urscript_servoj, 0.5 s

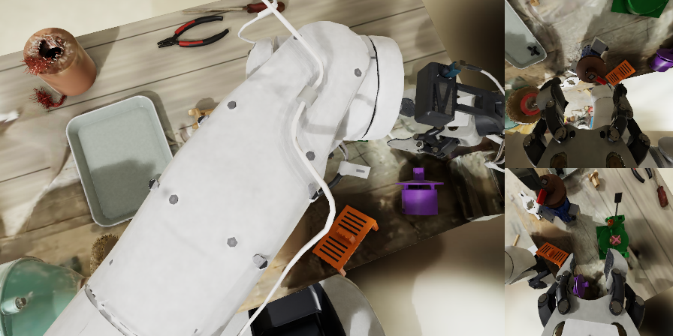R joints 66 -31 -53 -109 21 -26 41, 439 -178 197, 32 61 -73, 88 -48 -1, 55. L joints -45 -82 24 -71 -45 36 -83, 436 13 215, 2 -1 -100, -29 -96 0, 88. Camera 344 107 703, 19 -11 -98, -31 -95 4
servoj([1.1570, -0.5352, -0.9293, -1.8952, 0.3588, -0.4527, 0.7109]) # right
rq_move(139) # right
servoj([-0.7810, -1.4295, 0.4217, -1.2360, -0.7772, 0.6278, -1.4501]) # left
rq_move(68) # left

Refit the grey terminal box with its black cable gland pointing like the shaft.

servoj([1.1741, -0.4746, -0.9358, -1.9323, 0.3226, -0.4651, 0.6871]) # right
rq_move(138) # right
servoj([-0.8080, -1.4793, 0.5037, -1.2378, -0.8819, 0.6001, -1.3915]) # left
rq_move(69) # left
